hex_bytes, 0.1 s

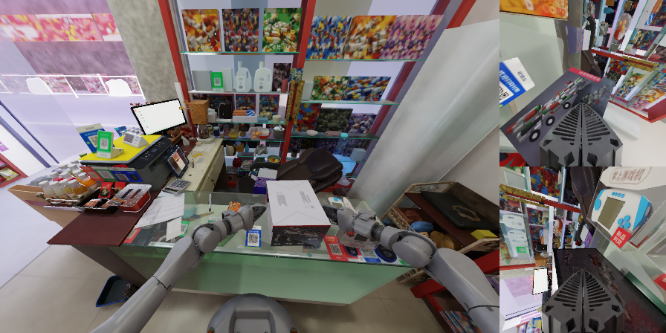R 371 597 466, -39 46 80, 24 89 -39, 0. L 76 599 461, 68 36 64, -2 -86 50, 0. Base. Camera 743, 0 58 81, 100 -1 0

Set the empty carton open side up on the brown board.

809804800800800800FFF8168027FF806814803FFF800800800
